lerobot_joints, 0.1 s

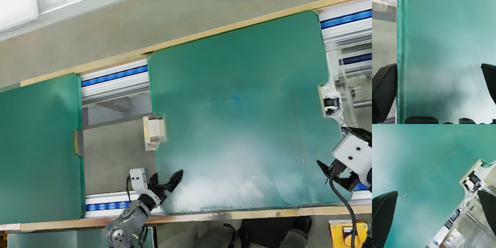R joints -65 -48 13 48 9 13 82, 382 -196 116, 35 67 -65, 88 -47 -1, 81. L joints 3 18 32 -33 -70 70 23, 232 210 3, 71 -13 -69, 24 -88 41, 82. Camera 327 -159 833, 6 39 -92, 21 -91 -37
{"right_j1.pos": -64.7, "right_j2.pos": -48.5, "right_j3.pos": 13.4, "right_j4.pos": 47.9, "right_j5.pos": 9.1, "right_j6.pos": 12.6, "right_j7.pos": 81.9, "right_grip.pos": 99, "left_j1.pos": 2.9, "left_j2.pos": 18.2, "left_j3.pos": 32.5, "left_j4.pos": -32.8, "left_j5.pos": -70.0, "left_j6.pos": 69.6, "left_j7.pos": 22.5, "left_grip.pos": 100}

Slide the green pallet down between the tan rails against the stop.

{"right_j1.pos": -64.7, "right_j2.pos": -48.5, "right_j3.pos": 13.4, "right_j4.pos": 47.9, "right_j5.pos": 9.1, "right_j6.pos": 12.6, "right_j7.pos": 81.9, "right_grip.pos": 100, "left_j1.pos": 3.3, "left_j2.pos": 21.6, "left_j3.pos": 38.1, "left_j4.pos": -32.0, "left_j5.pos": -77.0, "left_j6.pos": 72.6, "left_j7.pos": 21.6, "left_grip.pos": 100}
